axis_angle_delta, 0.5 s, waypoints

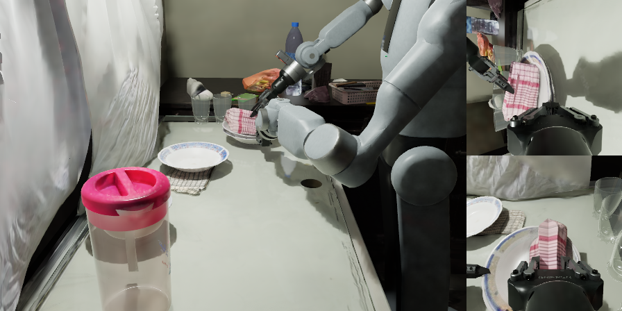R 435 -446 78, 68 22 -70, 17 -98 -14, 38. L 405 -308 41, 22 -84 -50, -13 48 -87, 3. Camera 359 1105 553, 8 -92 -38, -100 -9 0

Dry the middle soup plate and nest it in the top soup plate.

right position: 0.0 -0.4 -1.1; rotation: -0.44 0.75 0.49 0.1; gripper: 3.3
left position: 0.0 0.0 0.0; gripper: 0.0
